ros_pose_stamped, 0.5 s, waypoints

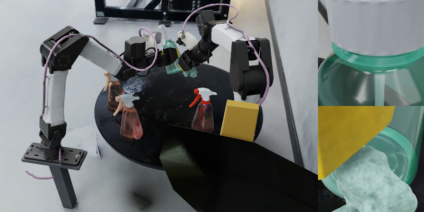R 369 -104 199, 37 46 -81, 82 -58 4, 43. L 416 -34 211, 76 -64 -9, -53 -69 50, 61. Camera -655 -185 838, 76 14 -64, 18 -98 0
right_pose: {position: {x: 0.3686, y: -0.1038, z: 0.1990}, orientation: {x: -0.841, y: -0.443, z: -0.284, w: 0.126}}
right_gripper: {position: 0.0426}
left_pose: {position: {x: 0.4159, y: -0.0335, z: 0.2105}, orientation: {x: 0.735, y: -0.066, z: 0.552, w: 0.389}}
left_gripper: {position: 0.0610}

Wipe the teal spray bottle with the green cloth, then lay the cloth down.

right_pose: {position: {x: 0.3768, y: -0.0924, z: 0.2063}, orientation: {x: -0.844, y: -0.442, z: -0.275, w: 0.129}}
right_gripper: {position: 0.0380}
left_pose: {position: {x: 0.4170, y: -0.0330, z: 0.2143}, orientation: {x: 0.729, y: -0.063, z: 0.557, w: 0.392}}
left_gripper: {position: 0.0558}
